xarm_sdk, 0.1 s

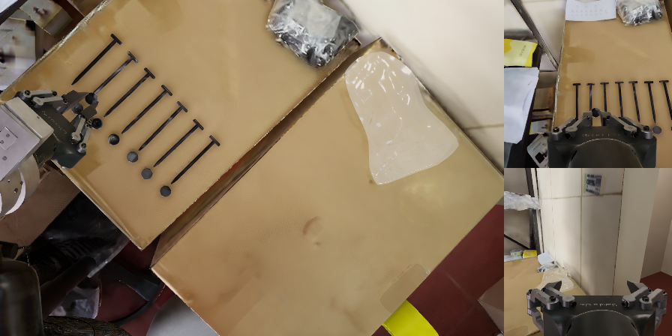R 420 -334 205, 93 27 -25, 27 -96 0, 102. L 644 272 72, 39 -27 -88, -70 -71 -9, 14. Camera 596 150 729, -5 -12 -99, 1 -99 12
right.set_servo_cartesian([419.7, -334.2, 204.8, -179.0, -75.3, 14.9])
right.set_gripper_position(850)
left.set_servo_cartesian([643.7, 271.8, 72.4, -174.2, -27.5, -47.3])
left.set_gripper_position(116)

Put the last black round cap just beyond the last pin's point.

left.set_servo_cartesian([657.8, 316.7, 42.6, -173.6, -26.9, -47.5])
left.set_gripper_position(0)
